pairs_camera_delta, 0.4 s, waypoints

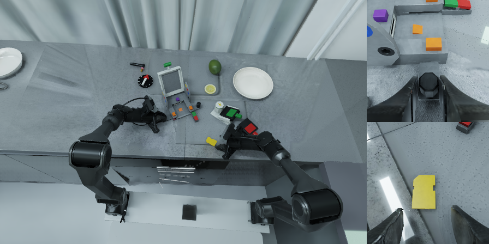R 157 87 912, -59 8 80, 47 -78 42, 47. L -92 -22 966, 69 3 72, 40 81 -42, 18. Camera 873, 1 -47 -88

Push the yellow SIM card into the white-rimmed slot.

R: position x=-7 y=-5 z=-5 rotation rx=+1.3 ry=-1.7 rz=+0.5 grip=+1 | L: position x=-2 y=+0 z=+2 rotation rx=+0.0 ry=-0.2 rz=-0.4 grip=-18
